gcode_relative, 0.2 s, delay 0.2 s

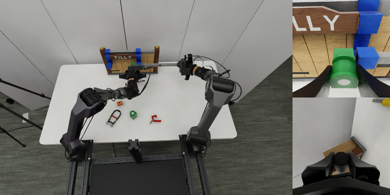R 482 -302 149, 76 48 -45, -51 2 -86, 26. L 462 5 147, 95 -2 -32, -2 -100 0, 36. Camera -171 -48 936, 47 -2 -88, -5 -100 0

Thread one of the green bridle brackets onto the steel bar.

T1 G91 G1 X0.2 Y5.5 Z-0.5 A0.0 B0.0 C0.0 S0.0
T2 G91 G1 X0.0 Y0.0 Z0.0 A0.0 B0.0 C0.0 S32.6
